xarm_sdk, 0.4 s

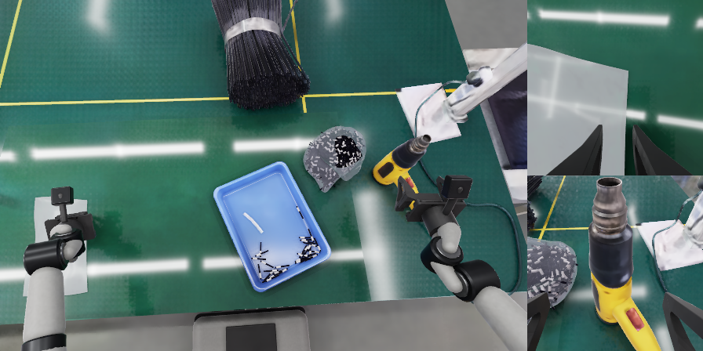R 519 -423 200, 91 -7 -40, -8 -100 0, 89. L 530 436 15, 50 18 -85, 11 -98 -14, 24. Camera 340 -22 852, 32 -6 -95, -8 -100 3
right.set_servo_cartesian([519.0, -423.5, 200.5, 179.7, -66.4, -4.3])
right.set_gripper_position(838)
left.set_servo_cartesian([529.5, 436.3, 15.4, -170.5, -30.5, 1.7])
left.set_gripper_position(225)

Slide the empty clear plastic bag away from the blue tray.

right.set_servo_cartesian([519.0, -423.4, 200.5, 179.7, -66.4, -4.3])
right.set_gripper_position(848)
left.set_servo_cartesian([528.8, 441.5, 14.2, -171.0, -30.1, 1.6])
left.set_gripper_position(229)
